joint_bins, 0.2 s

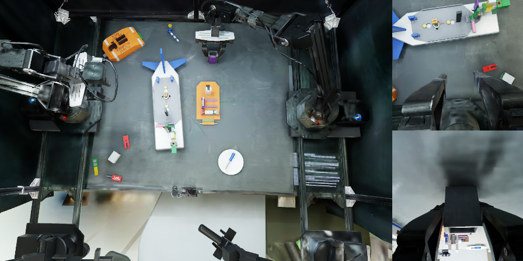R joints -41 41 -15 20 79 44, 236 -74 25, -41 2 -91, -1 -100 -2, 40. L joints -5 -49 39 3 71 -5, -3 267 258, 0 -48 -88, -100 0 0, 36. Camera -248 -16 963, 18 0 -98, 3 -100 0

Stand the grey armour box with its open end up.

128 129 127 128 129 128 0 128 128 128 128 128 128 144
